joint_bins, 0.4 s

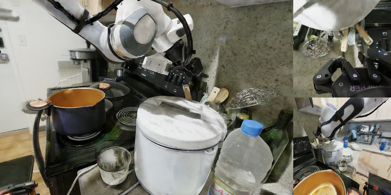R joints -1 11 -5 -109 -20 171 15, 777 -63 327, 76 -14 -64, 11 99 -8, 44. Camera 346 -405 442, 51 77 -39, 85 -52 9

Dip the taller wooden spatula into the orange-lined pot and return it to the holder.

done
